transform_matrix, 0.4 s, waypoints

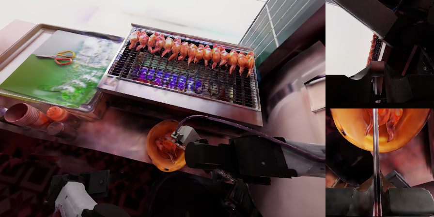R 45 -132 208, 20 24 -95, 74 -67 -1, 8. L -41 -241 265, 69 -73 0, -20 -19 -96, 22. Camera 32 25 702, 42 -9 -90, -10 -99 5
right matrix: 0.642 0.740 0.202 0.045 0.699 -0.673 0.242 -0.132 0.315 -0.014 -0.949 0.208; gripper: 0.008
left matrix: -0.698 -0.202 0.687 -0.041 -0.661 -0.186 -0.727 -0.241 0.275 -0.962 -0.003 0.265; gripper: 0.022

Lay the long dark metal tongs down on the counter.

right matrix: 0.641 0.741 0.201 0.045 0.700 -0.672 0.242 -0.132 0.314 -0.015 -0.949 0.208; gripper: 0.000
left matrix: -0.702 -0.203 0.683 -0.042 -0.656 -0.190 -0.731 -0.242 0.278 -0.961 0.000 0.264; gripper: 0.055
